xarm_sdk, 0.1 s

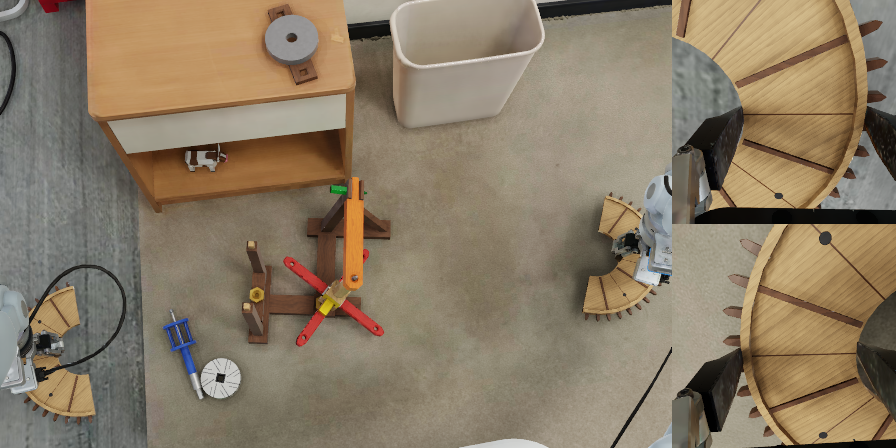R 400 -578 58, -7 -14 -99, 44 88 -15, 74. L 417 557 72, -2 14 -99, -10 99 14, 74. Camera 97 64 1443, 33 -6 -94, -18 -98 0
right.set_servo_cartesian([399.8, -577.7, 57.8, -171.2, -0.2, 153.5])
right.set_gripper_position(624)
left.set_servo_cartesian([417.1, 556.9, 71.6, 172.0, -0.1, -174.4])
left.set_gripper_position(618)

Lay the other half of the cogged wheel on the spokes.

right.set_servo_cartesian([401.7, -573.1, 87.3, -171.8, -0.2, 153.7])
right.set_gripper_position(284)
left.set_servo_cartesian([417.1, 557.0, 71.6, 171.9, -0.1, -174.5])
left.set_gripper_position(271)
